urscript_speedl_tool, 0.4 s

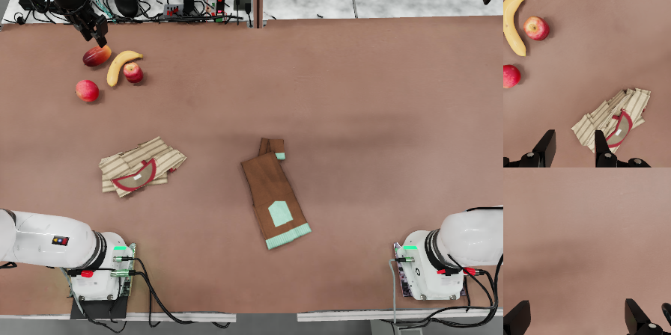R 591 539 619, 1 100 -7, 100 -2 -8, 90. L -418 600 590, -7 100 -4, 88 5 -46, 40. Camera 1036, -2 93 36, 100 2 0

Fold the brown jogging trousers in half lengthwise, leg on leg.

speedl(in_tool([0.000, 0.000, 0.000, 0.00, 0.00, 0.00]), a=5) # right
rq_move(0) # right
speedl(in_tool([0.009, 0.246, 0.099, -0.01, 0.02, 1.26]), a=5) # left
rq_move(140) # left
